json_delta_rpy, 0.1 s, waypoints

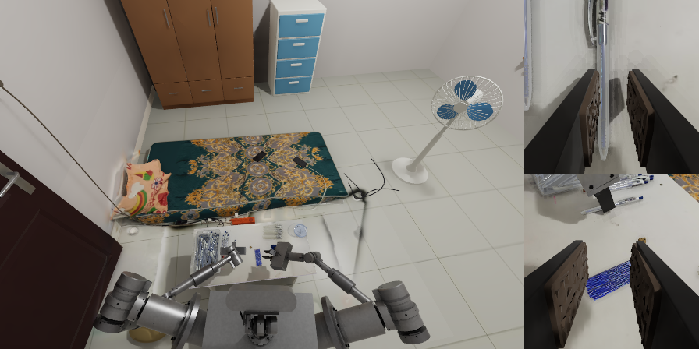R 368 -21 138, 24 74 -62, 95 -31 0, 25. L 415 176 26, 29 2 -96, 6 -100 0, 17. Camera -87 4 1498, 62 1 -79, 3 -100 1

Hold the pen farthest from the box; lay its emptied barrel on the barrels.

{"right": {"position": {"x": 0.1, "y": 0.0, "z": 0.0}, "rotation": {"roll": 0.2, "pitch": 0.1, "yaw": 0.1}}, "left": {"position": {"x": -0.4, "y": -0.9, "z": -1.4}, "rotation": {"roll": 0.2, "pitch": -0.1, "yaw": 0.1}, "grip": 0.20}}
